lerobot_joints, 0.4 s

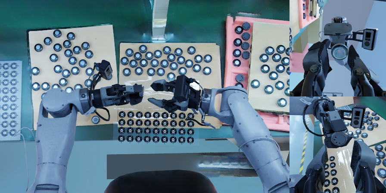R joints -59 -61 50 -73 -56 -55 -3, 429 -12 172, 18 98 -9, 97 -19 -17, 41. L joints 63 -86 -86 -56 -10 -7 -81, 437 28 169, 17 -99 2, 19 6 98, 27. Camera 192 12 1292, 20 0 -98, -1 -100 0
{"right_j1.pos": -59.4, "right_j2.pos": -60.9, "right_j3.pos": 50.4, "right_j4.pos": -72.9, "right_j5.pos": -55.7, "right_j6.pos": -55.4, "right_j7.pos": -2.7, "right_grip.pos": 34, "left_j1.pos": 63.2, "left_j2.pos": -86.5, "left_j3.pos": -86.5, "left_j4.pos": -55.6, "left_j5.pos": -10.1, "left_j6.pos": -7.4, "left_j7.pos": -81.1, "left_grip.pos": 22}

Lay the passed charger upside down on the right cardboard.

{"right_j1.pos": -54.8, "right_j2.pos": -61.0, "right_j3.pos": 41.8, "right_j4.pos": -71.2, "right_j5.pos": -53.7, "right_j6.pos": -50.7, "right_j7.pos": -6.1, "right_grip.pos": 31, "left_j1.pos": 63.0, "left_j2.pos": -83.8, "left_j3.pos": -81.7, "left_j4.pos": -55.7, "left_j5.pos": -14.6, "left_j6.pos": -7.8, "left_j7.pos": -78.6, "left_grip.pos": 12}
